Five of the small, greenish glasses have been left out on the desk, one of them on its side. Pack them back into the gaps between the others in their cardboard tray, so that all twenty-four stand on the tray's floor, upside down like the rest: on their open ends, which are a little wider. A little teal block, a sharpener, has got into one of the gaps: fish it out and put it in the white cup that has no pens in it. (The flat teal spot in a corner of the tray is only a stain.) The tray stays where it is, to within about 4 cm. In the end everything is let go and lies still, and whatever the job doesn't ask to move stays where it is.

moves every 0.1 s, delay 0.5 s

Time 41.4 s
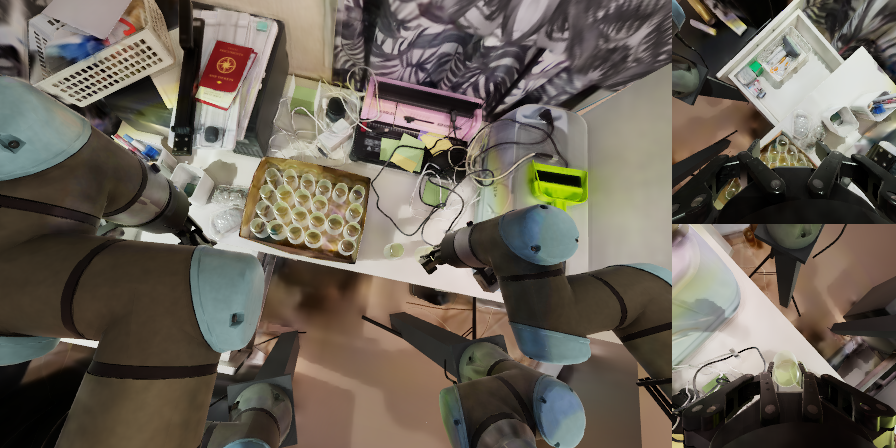C577 R572651265500600500418500443039 L446625274498600499443500582088

R483494519
R465489538
R445488553
R428493560
R416502559
R410510552
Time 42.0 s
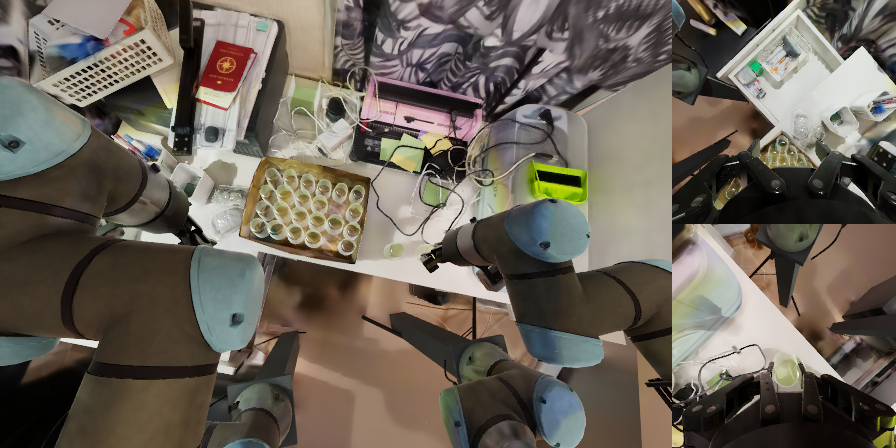C577 R570649266500600500418500443039 L446625274498600499443500582088

R413516542
R426518529
R452515516
R478507506
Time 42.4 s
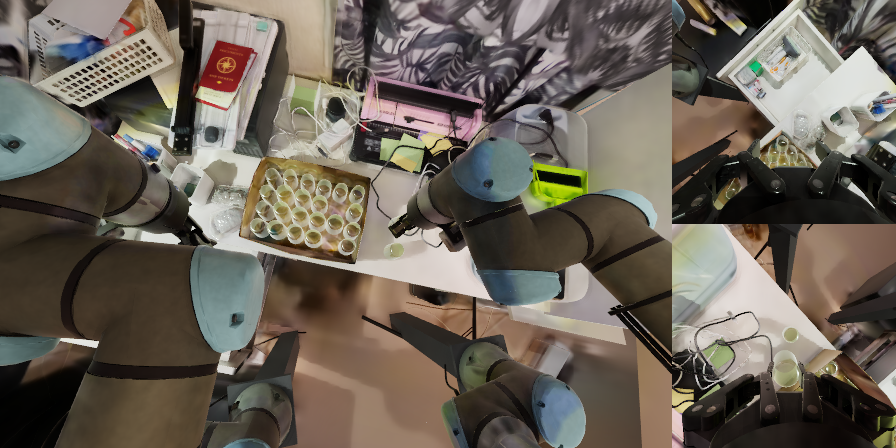C577 R549646285500600500418500443039 L446625274498600499443500582088

R495501502
hold
hold
hold
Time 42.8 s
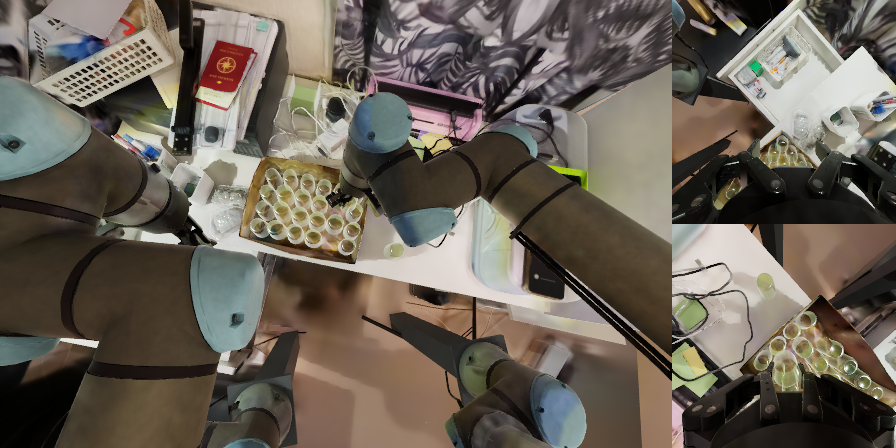C577 R520651299500600500418500443039 L446625274498600499443500582088

R500505500
R500510499
R500515498
R500516498
R501516499
R501515500
R500515500
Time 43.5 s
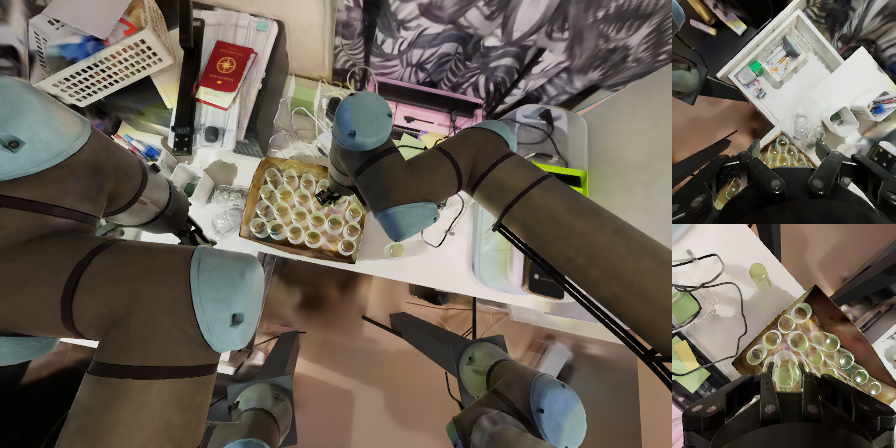C577 R517653300500600500418500443039 L446625274498600499443500582088

R500515500
R501516500
R501516499
R501516499
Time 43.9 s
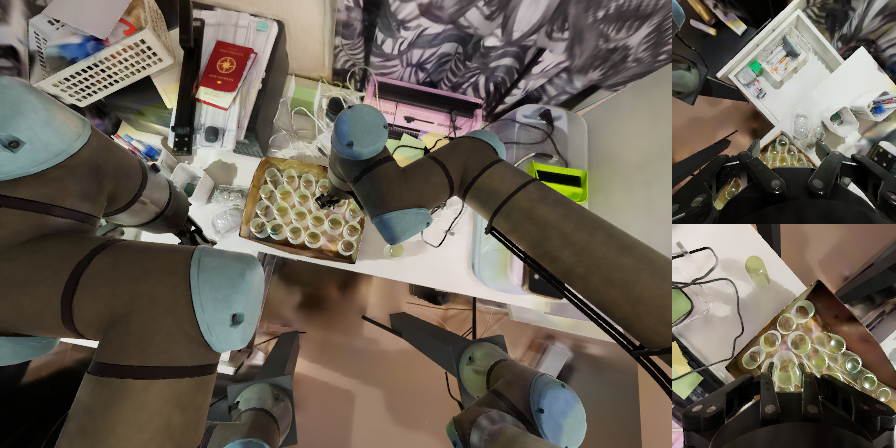C577 R517658300500600500418500443039 L446625274498600499443500582088

R500515500
R500515500
R501515500
R501512499500500500514
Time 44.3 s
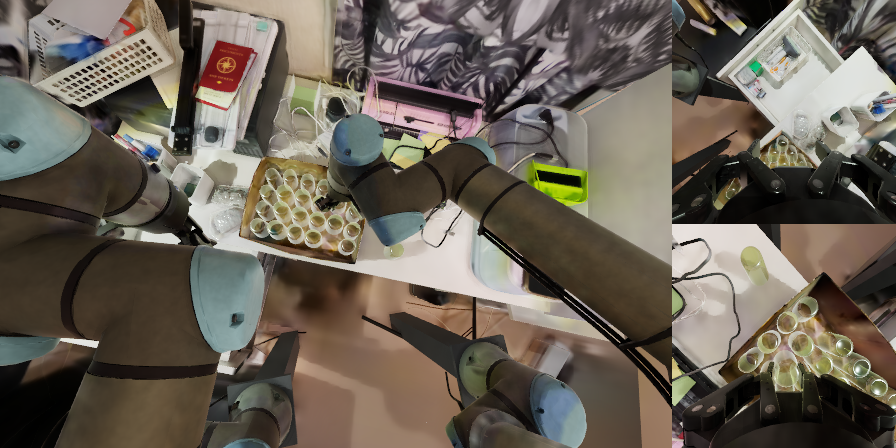C577 R516663300500600500418500443039 L446625274498600499443500582088

R501508500500500500509
R500504500500500500509
R501502500
R501494499
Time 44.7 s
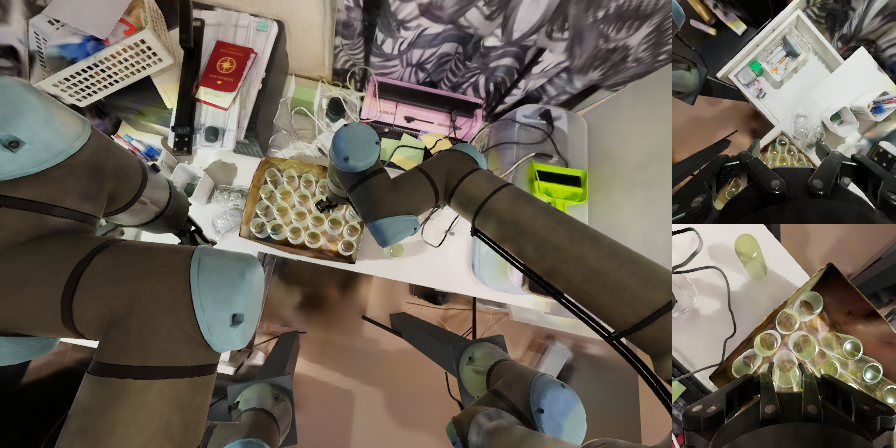C577 R516668300500600500418500443039 L446625274498600499443500582088

R501486499
R502470499500503500500
R503459499500507500500
R517454488500514500514
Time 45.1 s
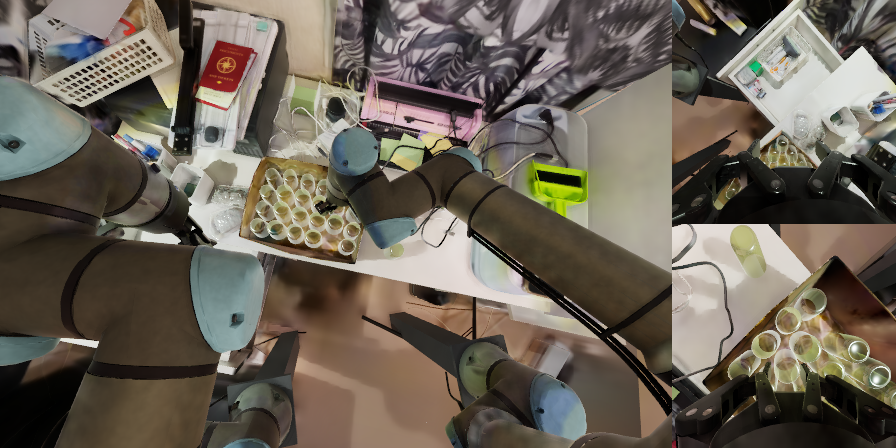C577 R516671300500600500418500443050 L446625274498600499443500582088

R531456477500518500514
R526473481500513500513
R511489492500506500500
hold
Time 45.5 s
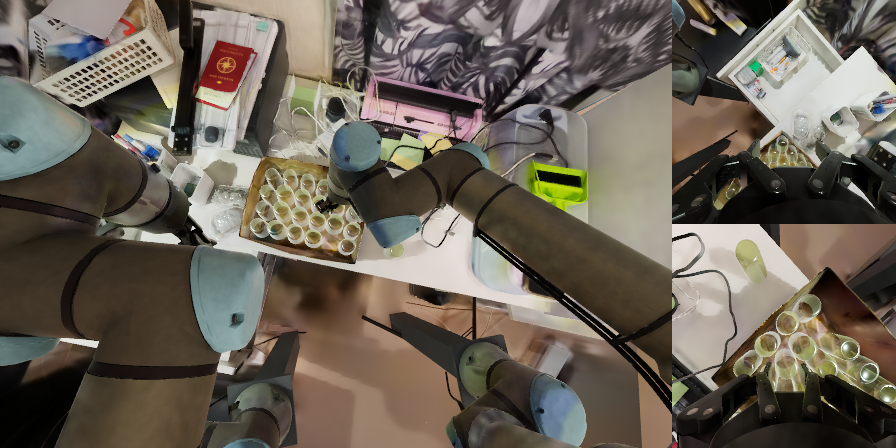C577 R517664299500600500417500445048 L446625274498600499443500582088

hold
hold
R506501498
R519505490
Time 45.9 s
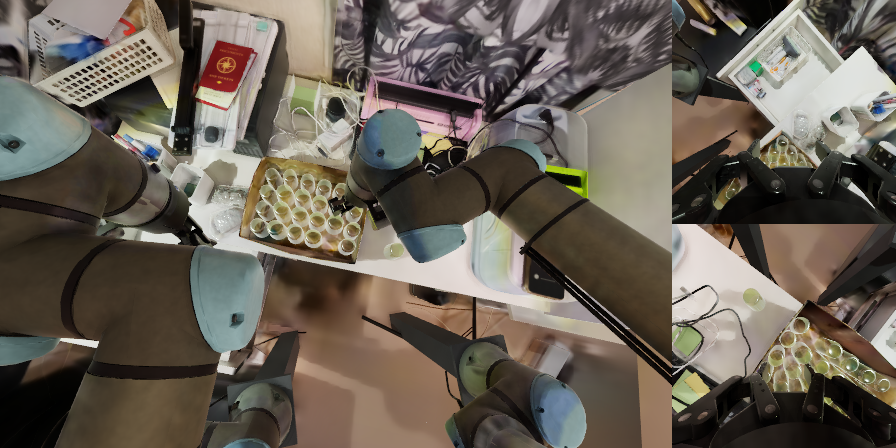C577 R525651294500600500409500460062 L446625274498600499443500582088

R537509479
R551514468
R559518461
R558521456
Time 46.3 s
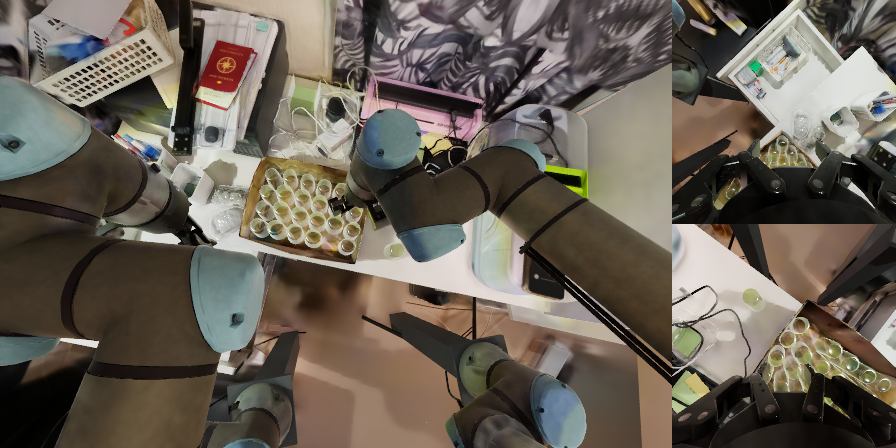C577 R525651293500600500408500460062 L446625274498600499443500582088

R552521456
R540519461
R526513474
R511506489
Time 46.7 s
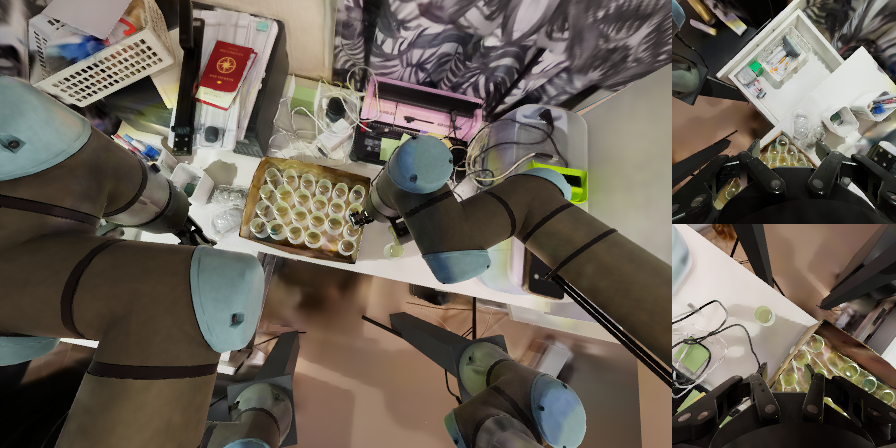C577 R539655285500600499408500460062 L446625274498600499443500582088

R503501498
hold
hold
hold
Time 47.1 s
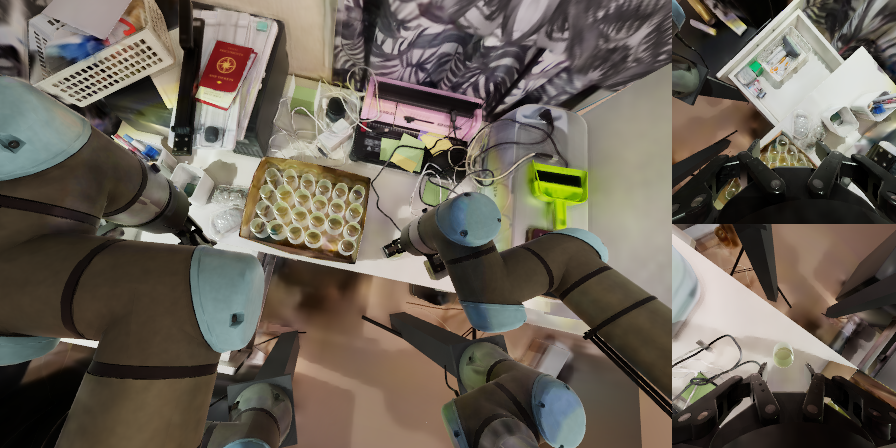C577 R556663270500600499408500460062 L446625274498600499443500582088

R499504503
R497508505
R496512506
R496512505
R497512503
R499513500
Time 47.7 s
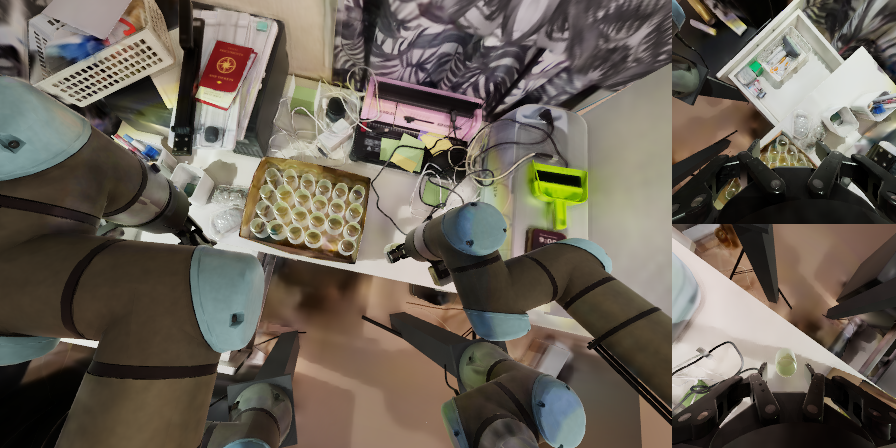C577 R558664268500600500408500460062 L446625274498600499443500582088

R500514499
R500515499
R500511499500500500460
R500507499500500500460
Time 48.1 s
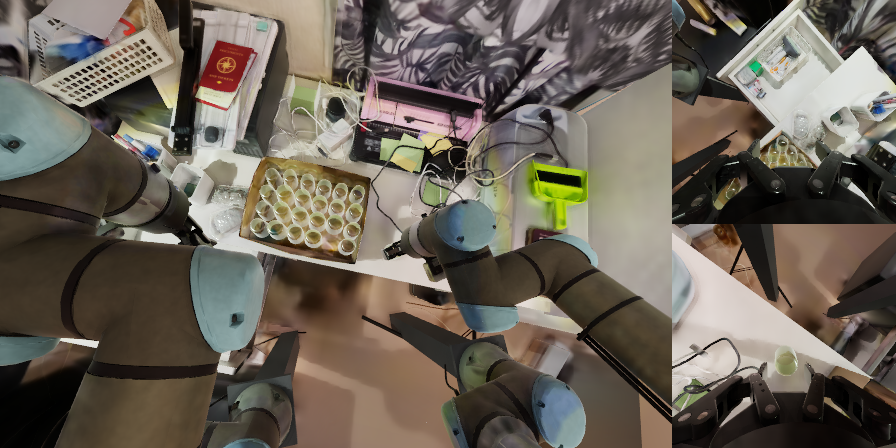C577 R557667270500600500408500460062 L446625274498600499443500582088

R500502499500500500460
R500501500500500500460
R500494499500500500461
R500487499500500500461
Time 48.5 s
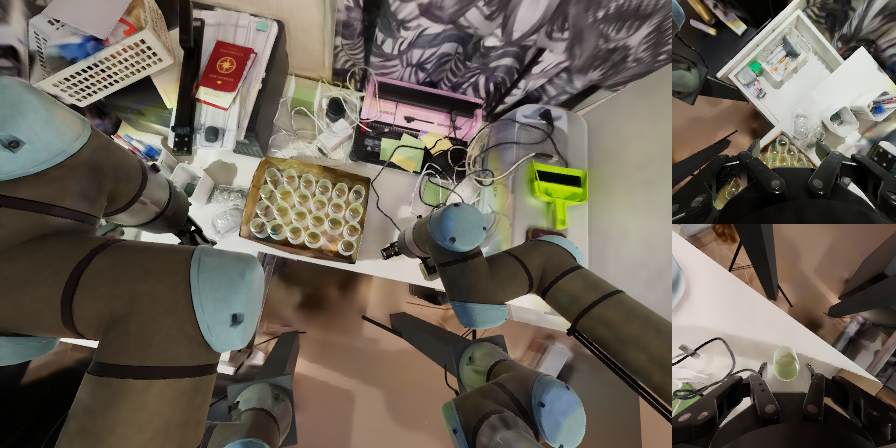C577 R557672270500600500408500460061 L446625274498600499443500582088

R495471500500492500461
R490460501500483500490
R478450502500482500490
R471447503500487500490
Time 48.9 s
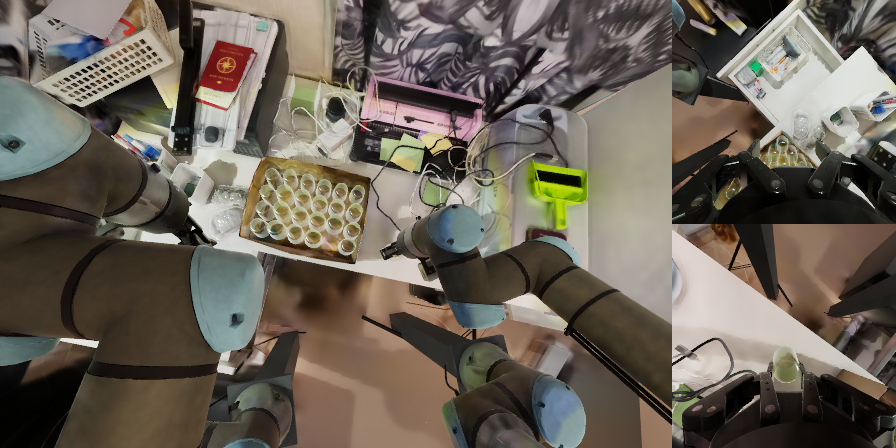C577 R557673270500600500408500460039 L446625274498600499443500582088

R460449504500495500490
R455453504
R469473502
R487490501
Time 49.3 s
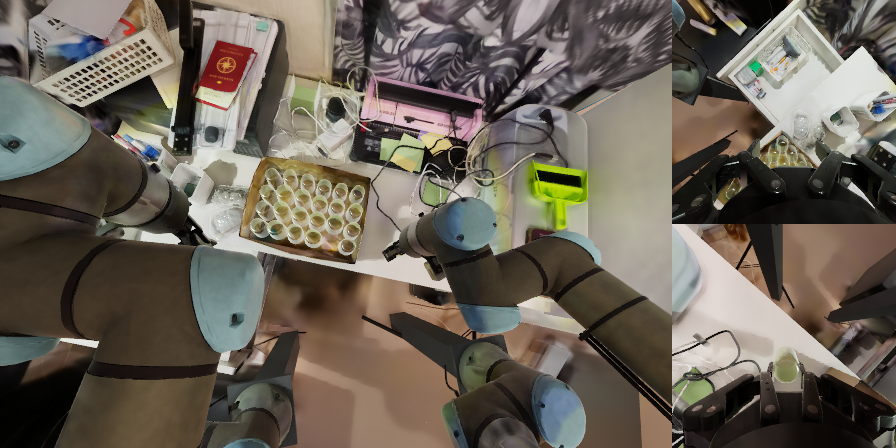C577 R555662270500600500414500449039 L446625274498600499443500582088

hold
hold
hold
hold
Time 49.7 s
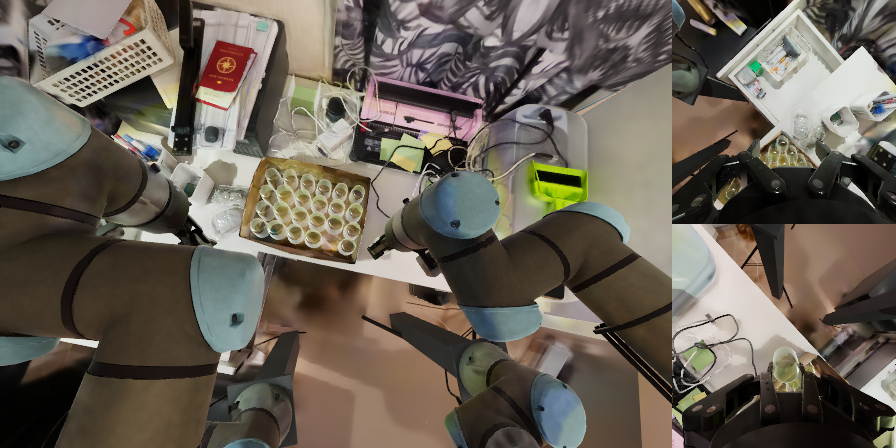C577 R541644272500600500418500443039 L446625274498600499443500582088

R484504504
R446515509
R411527510
R415528505
R454517500
R487504499
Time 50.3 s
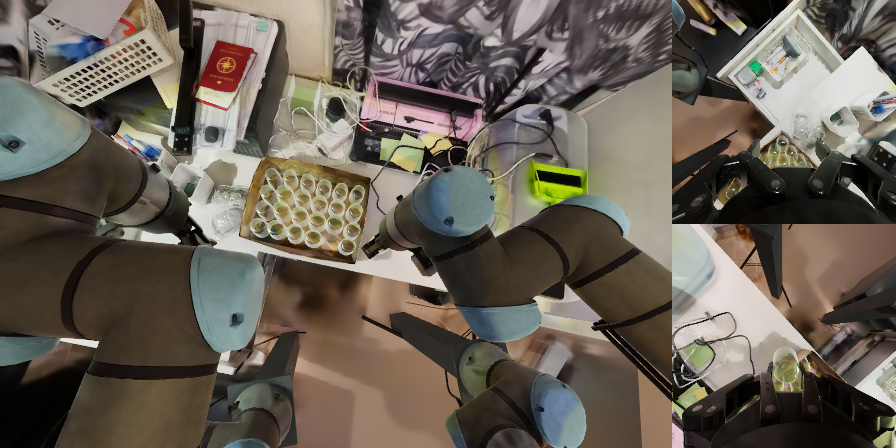C577 R539643272500600500418500443039 L446625274498600499443500582088

hold
hold
hold
R498504500
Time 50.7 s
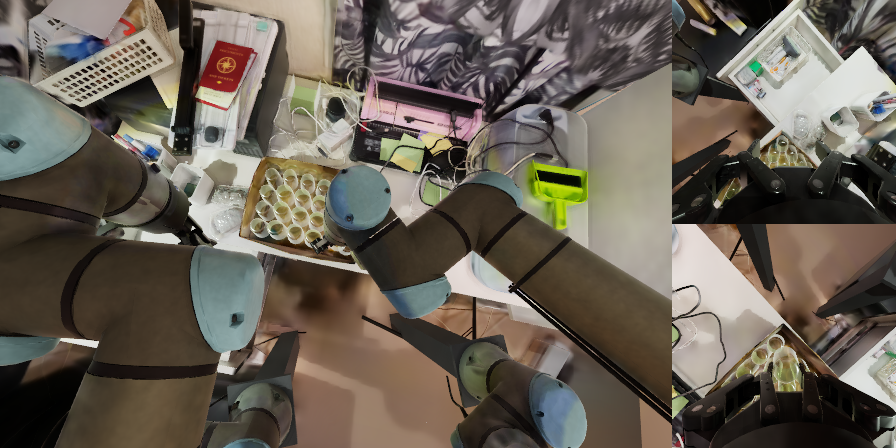C577 R513652275500600500418500443039 L446625274498600499443500582088

R497509501500502500490
R497514501
R499516500
R500516499
R500516499
R500515499
R499515499
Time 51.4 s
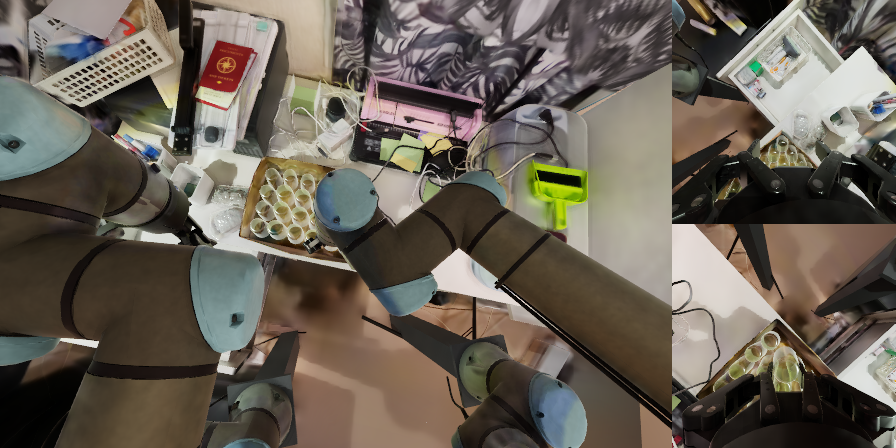C577 R511654275500600500417500444039 L446625274498600499443500582088

R500515499
R500515500
R500515500
R500516500
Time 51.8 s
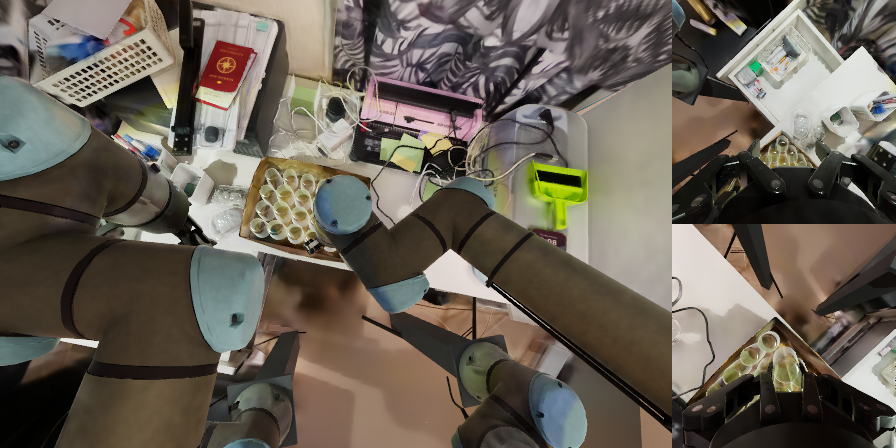C577 R511659275500600500417500444039 L446625274498600499443500582088

R500516500
R500516500
R500511500500500500514
R500508499500500500508
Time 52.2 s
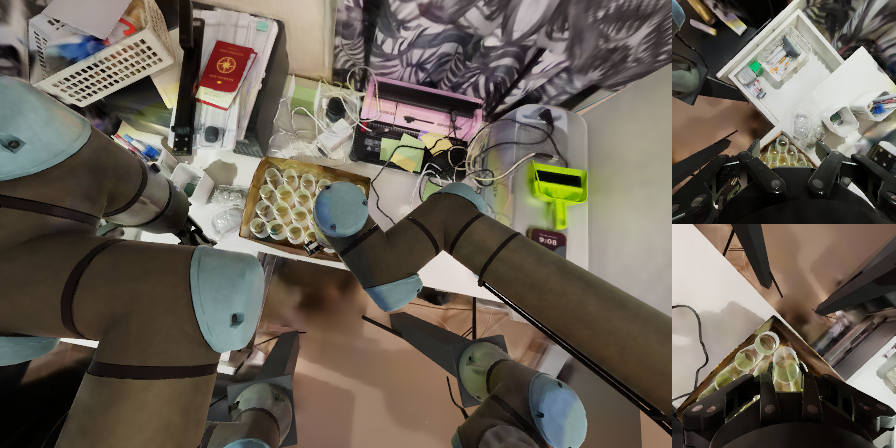C577 R510664275500600500417500444039 L446625274498600499443500582088

R500503500500500500508
R500502500
R500493500
R500486499
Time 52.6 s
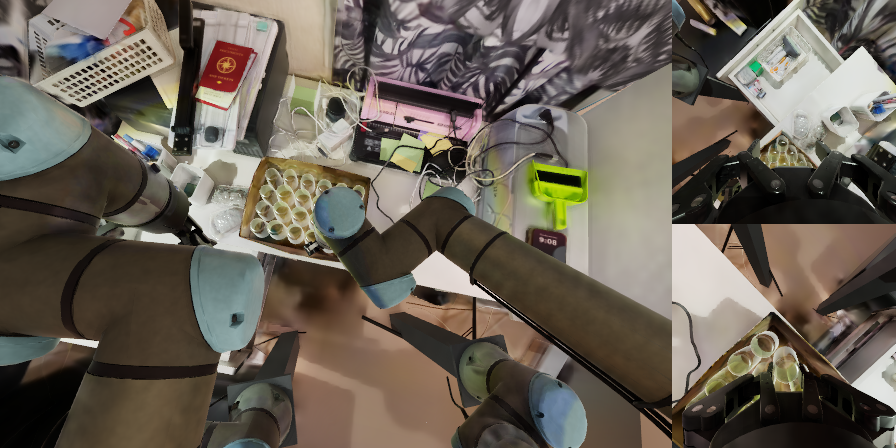C577 R510670275500600500417500444039 L446625274498600499443500582088

R502470500
R504459500
R520452501500500500540
R536454500500500500540
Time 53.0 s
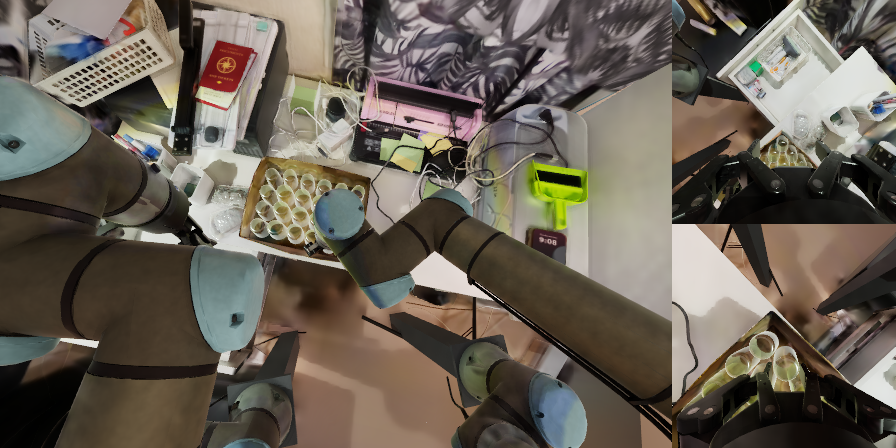C577 R510671275500600500417500444047 L446625274498600499443500582088

R548457500500500500540
R550459499500500500527
R551459500500500500514
R551460499
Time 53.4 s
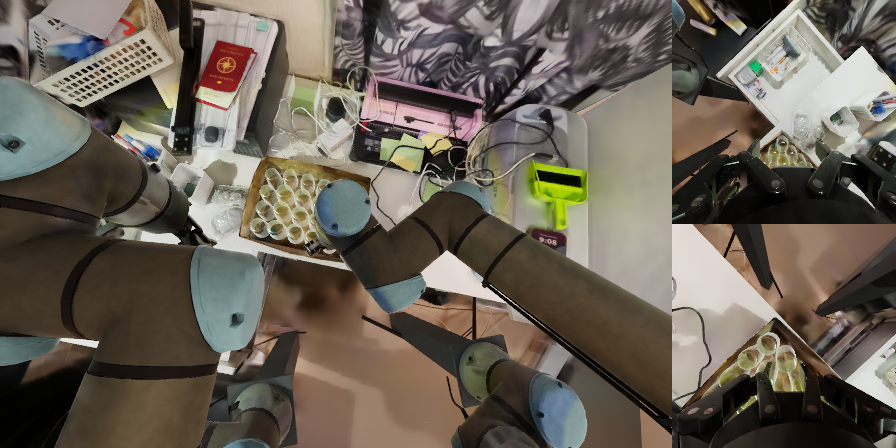C577 R512660274500600500417500444047 L446625274498600499443500582088

R551460499
R551460499
R532475500
R513490500
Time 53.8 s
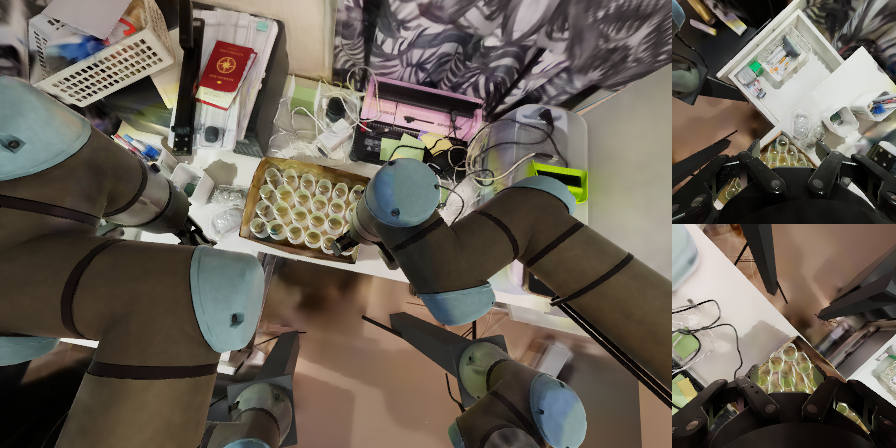C577 R528644275500600500417500444087 L446625274498600499443500582088

hold
hold
hold
hold
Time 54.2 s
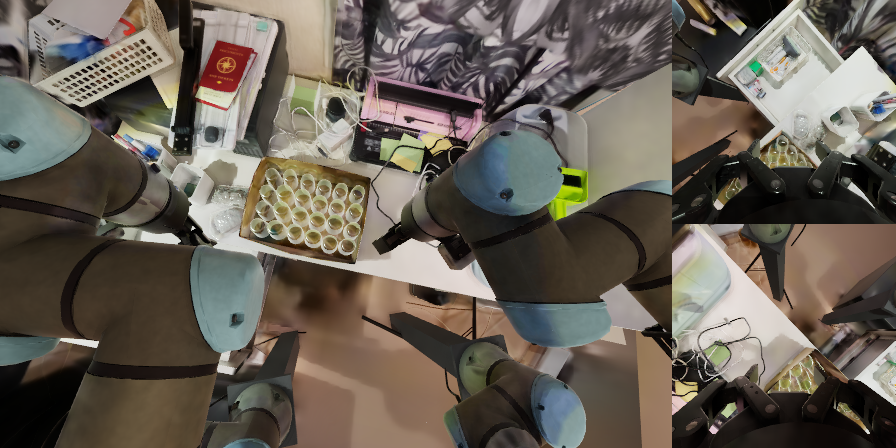C577 R547629274500600500417500444088 L446625274498600499443500582088

hold
hold
hold
hold
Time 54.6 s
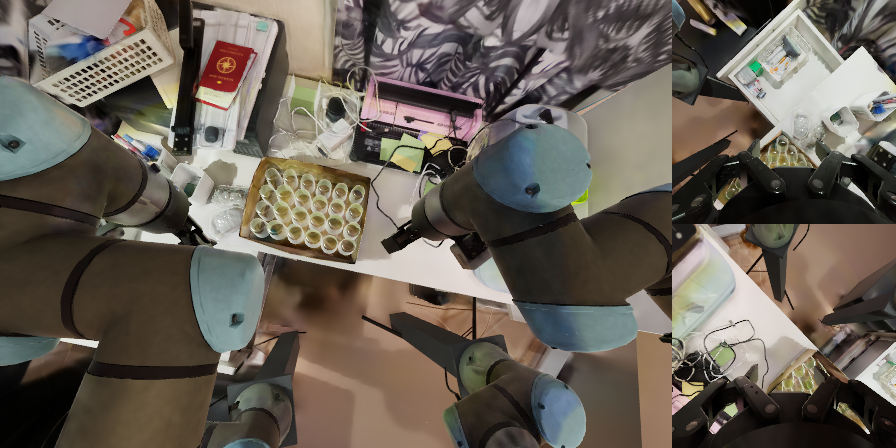C577 R548628274500600500417500444088 L446625274498600499443500582088

hold
hold
hold
hold
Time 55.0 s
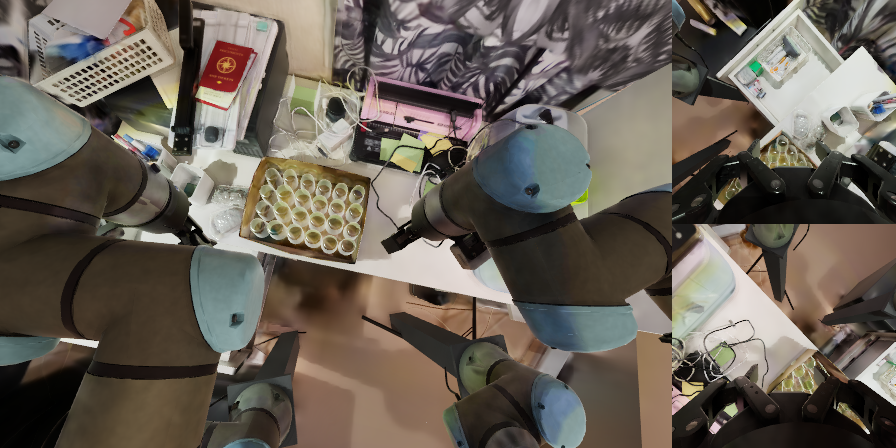C577 R548628274500600500417500444088 L446625274498600499443500582088

hold
hold
hold
hold
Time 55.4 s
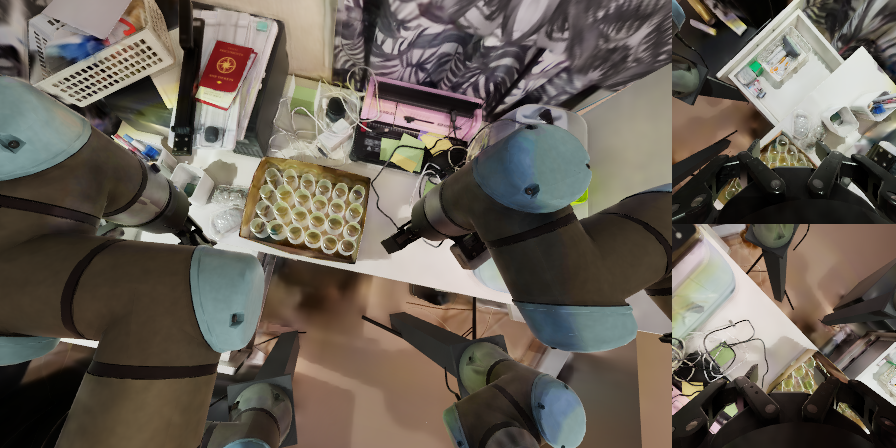C577 R548628274500600500417500444088 L446625274498600499443500582088

done
